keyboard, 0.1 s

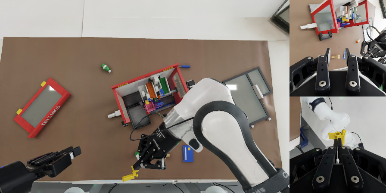R -13 531 -145, -63 36 -69, 39 -62 -68, 3. L -191 464 -88, 57 77 30, 79 -61 7, 35. Camera 890, 2 99 14, 100 -2 0

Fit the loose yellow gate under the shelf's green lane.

R> d7 r11 w10 k5 e3 x3 L> d22 r8 s7 i2 q1 l4 x5
